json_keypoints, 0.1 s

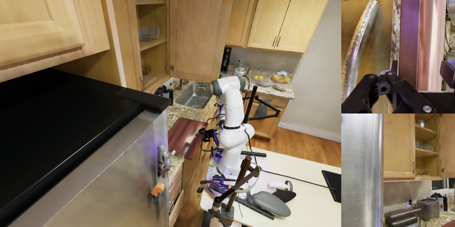R 277 -238 36, 85 22 -49, 50 -3 86, 61. Camera 125 901 1083, 28 -77 -57, -94 -34 0
{"arm": {"points": [175.7, -264.7, 94.3, 257.0, -237.0, 1.2, 297.6, -239.7, 70.9]}}

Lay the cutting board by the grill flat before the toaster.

{"arm": {"points": [195.3, -271.3, 87.5, 273.5, -237.7, -7.9, 318.1, -241.4, 68.0]}}
